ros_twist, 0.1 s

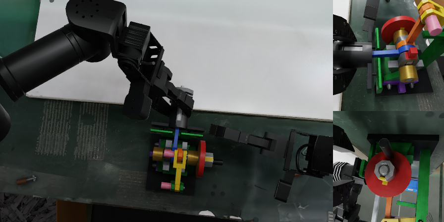R 320 -103 62, 20 95 -24, -8 26 96, 54. L 361 -8 67, -27 -48 -83, 2 86 -51, 50. Camera 203 9 893, 18 2 -98, 9 -100 0

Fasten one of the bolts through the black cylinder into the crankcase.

right_twist: {linear: {x: 0.000, y: 0.000, z: 0.000}, angular: {x: 0.00, y: 0.00, z: 0.00}}
right_gripper: {position: 0.055}
left_twist: {linear: {x: -0.023, y: 0.002, z: 0.000}, angular: {x: 0.00, y: 0.00, z: 0.00}}
left_gripper: {position: 0.008}
